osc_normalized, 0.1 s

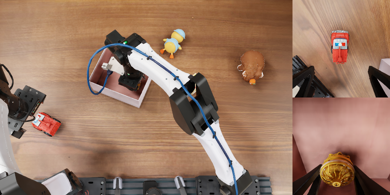R 365 57 35, -2 0 -100, 91 -41 -1, 51. L 214 359 156, 6 3 -100, 90 -44 4, 92. Camera 29 25 884, 31 -1 -95, -1 -100 1

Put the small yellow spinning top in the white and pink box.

[-0.001, 0.001, -0.010, 0.000, 0.000, 0.000, 0.78, 0.000, 0.000, 0.000, 0.000, 0.000, 0.000, -0.89]
